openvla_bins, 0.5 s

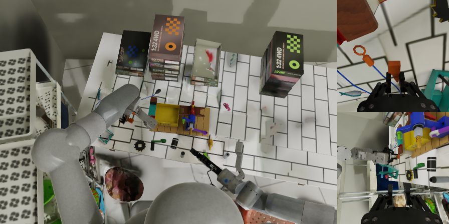R 104 160 1089, -68 -51 53, 35 41 84, 21. L -193 28 1273, -16 31 94, -47 81 -35, 15. Camera 1236, 2 -38 -93

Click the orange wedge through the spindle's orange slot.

121 123 134 127 128 128 82 141 128 110 126 129 122 0
